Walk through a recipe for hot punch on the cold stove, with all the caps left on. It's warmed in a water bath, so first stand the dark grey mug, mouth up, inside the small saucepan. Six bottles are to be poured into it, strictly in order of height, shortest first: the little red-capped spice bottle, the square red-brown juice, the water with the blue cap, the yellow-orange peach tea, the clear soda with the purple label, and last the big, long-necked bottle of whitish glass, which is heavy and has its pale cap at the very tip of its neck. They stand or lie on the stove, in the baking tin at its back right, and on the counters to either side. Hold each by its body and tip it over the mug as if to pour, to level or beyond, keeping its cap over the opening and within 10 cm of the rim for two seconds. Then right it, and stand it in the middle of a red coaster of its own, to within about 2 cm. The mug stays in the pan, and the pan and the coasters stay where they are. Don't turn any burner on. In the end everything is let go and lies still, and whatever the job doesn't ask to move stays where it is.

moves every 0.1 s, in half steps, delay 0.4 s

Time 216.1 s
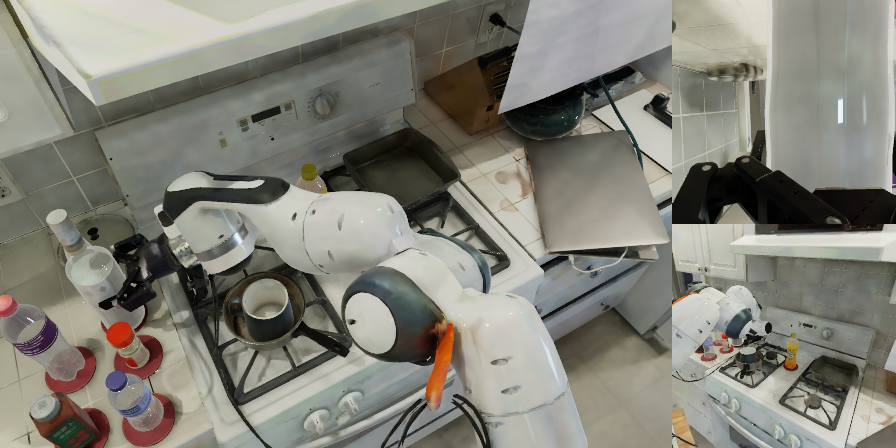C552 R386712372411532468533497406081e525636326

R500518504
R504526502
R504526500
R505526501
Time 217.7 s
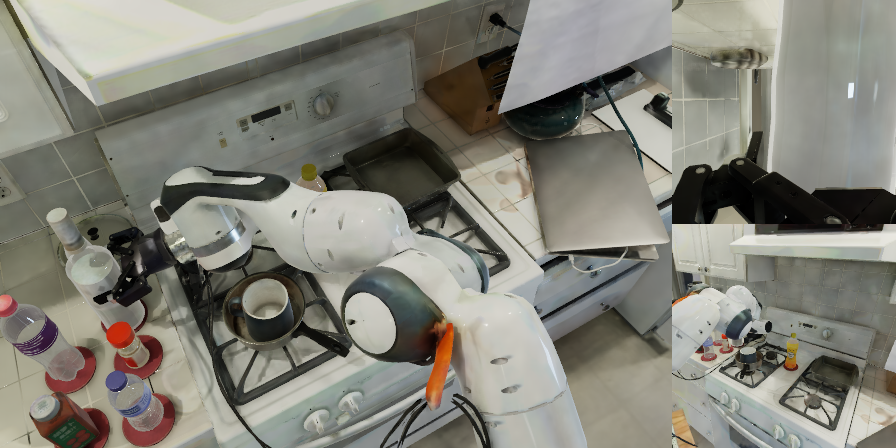C552 R383704374409528469532502405086e525635326

R555444487494496490500
R575466493494496490500
R585480495494496490500
R586494492496494489500
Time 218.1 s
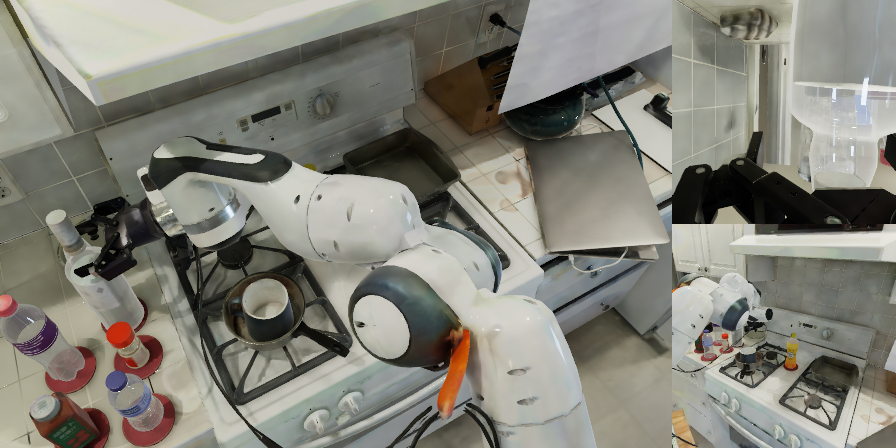C552 R382687376408527471531503405086e527628323

R577500485494494490500
R560504476496494489500
R551506473497494490500
R546508471497494490500
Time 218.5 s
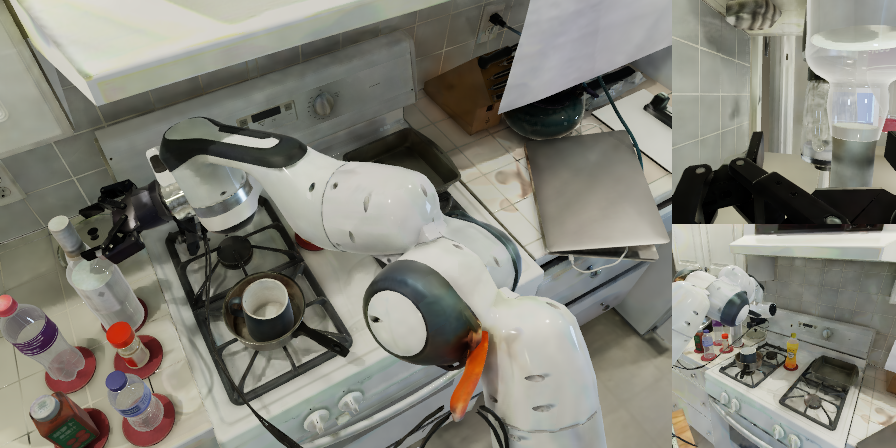C552 R389680379408527472530503405086e531623322

R544508472497494490500
R545506474498494492500
R540506474498494492500
R540506474499494491500
